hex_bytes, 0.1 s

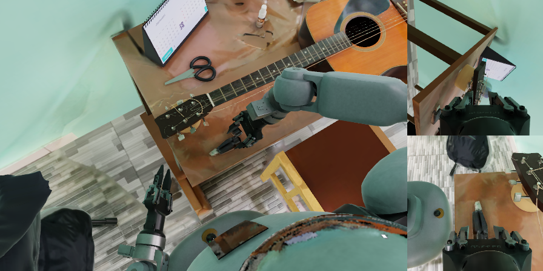R 86 1062 308, -44 88 -16, -40 -4 92, 49. L -109 1017 206, 13 17 98, -47 -85 21, 31. Camera 1111, 0 96 29, 100 0 0

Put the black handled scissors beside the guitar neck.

87587E7248107D77E7843800800800800800800B24
